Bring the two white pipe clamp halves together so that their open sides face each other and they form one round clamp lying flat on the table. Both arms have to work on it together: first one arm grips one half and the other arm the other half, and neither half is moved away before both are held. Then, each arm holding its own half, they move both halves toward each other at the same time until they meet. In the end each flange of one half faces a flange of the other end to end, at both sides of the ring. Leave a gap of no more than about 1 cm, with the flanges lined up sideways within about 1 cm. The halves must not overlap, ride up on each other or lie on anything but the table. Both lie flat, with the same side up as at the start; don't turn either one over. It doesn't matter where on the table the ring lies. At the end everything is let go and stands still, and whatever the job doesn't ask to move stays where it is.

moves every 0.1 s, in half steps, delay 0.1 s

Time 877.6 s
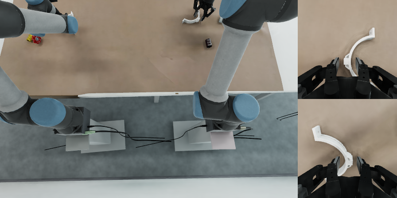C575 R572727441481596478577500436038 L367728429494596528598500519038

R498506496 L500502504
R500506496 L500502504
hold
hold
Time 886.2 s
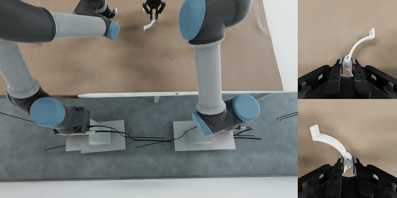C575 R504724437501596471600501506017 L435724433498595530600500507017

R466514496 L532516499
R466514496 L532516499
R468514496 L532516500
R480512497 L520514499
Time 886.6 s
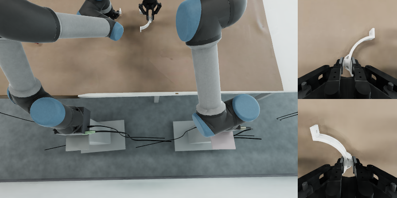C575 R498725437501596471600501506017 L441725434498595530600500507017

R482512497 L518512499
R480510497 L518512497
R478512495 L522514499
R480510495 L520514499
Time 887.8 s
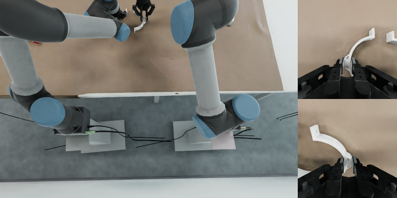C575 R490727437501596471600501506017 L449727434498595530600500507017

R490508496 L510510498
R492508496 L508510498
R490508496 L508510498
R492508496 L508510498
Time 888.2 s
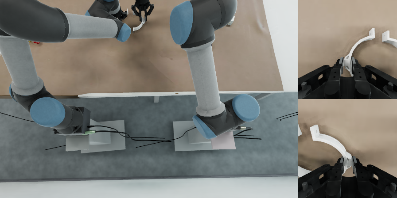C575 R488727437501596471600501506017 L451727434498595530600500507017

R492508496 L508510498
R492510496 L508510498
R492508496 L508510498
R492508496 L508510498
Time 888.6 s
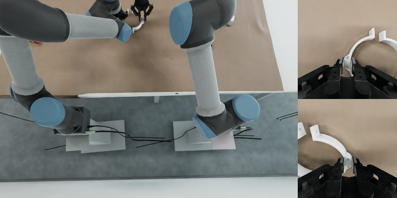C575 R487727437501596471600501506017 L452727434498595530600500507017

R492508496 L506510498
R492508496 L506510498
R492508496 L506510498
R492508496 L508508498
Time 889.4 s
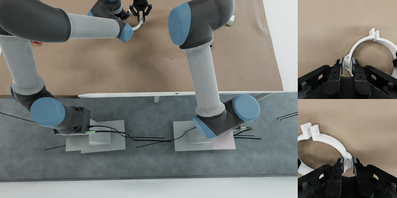C575 R486727436501596471600501506017 L454727434498595530600500507017

R498508496 L502508498
R498506498 L502508498
L502506498
L500504498
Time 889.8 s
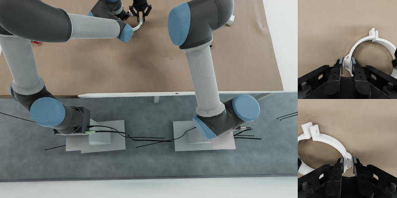C575 R485728436501596471600500506017 L454728434498596529600500507017

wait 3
R500500502500498500490 L502502498500502500490
R498500504
R498500504 L502500498500504500490
R498500504500498498490 L500500498
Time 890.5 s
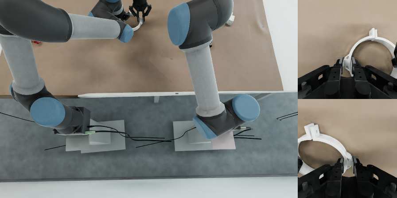C575 R485728436502596470600500507017 L454728434498596529600500506017

hold
hold
hold
hold
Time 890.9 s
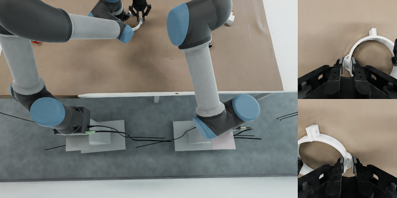C575 R485728437503595470600500508017 L454728434498596529600500505017

R500500502500500502515 L500498500500502500515
R500500502500500502515 L500498500500502500515
R500498500500500500515 L500498500500500498515
R502498500502500500507 L500498500500500498509
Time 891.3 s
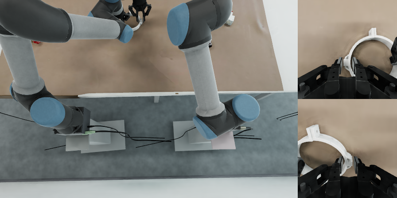C575 R485728437502595470600500508028 L454728434498596529600500504027

hold
hold
hold
hold
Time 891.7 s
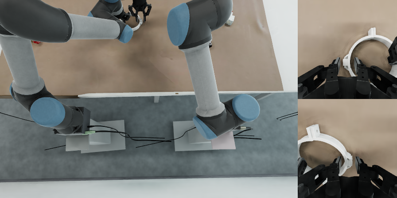C575 R485728437502596471600500508032 L454728434499596529600500504032

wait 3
R500478508500500500506 L500478494500500500506
R499458514500500500506 L501458486500500500506
R503422524500500500506 L497422476500500500506
R507402530 L493404468
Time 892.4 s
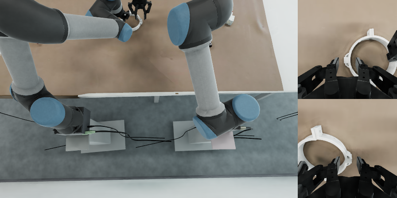C575 R485723438502596471600500508038 L454723432499596529600500504038

R513404531 L487406471
R515424525 L487426475
R513460513 L491462486
R506482506 L498484494
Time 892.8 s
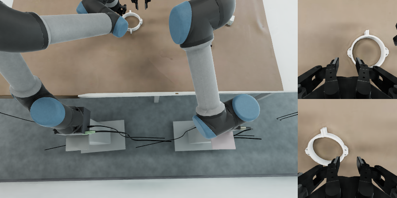C575 R487708443502596471600500508038 L451708427499596529600500504038

hold
hold
hold
hold
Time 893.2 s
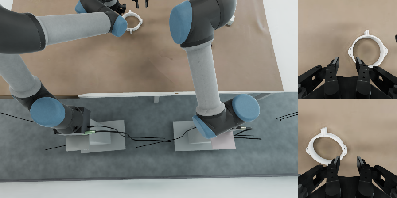C575 R487707443502596471600500508038 L451707427499596529600500504038

hold
hold
hold
hold
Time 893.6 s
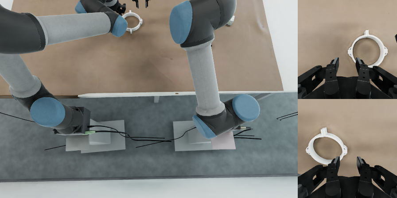C575 R487707443502596471600500508038 L451707427499596529600500504038

hold
hold
hold
hold
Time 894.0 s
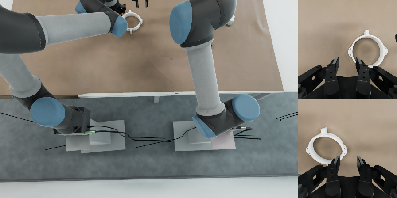C575 R487707443502596471600500508038 L451707427499596529600500504038

done
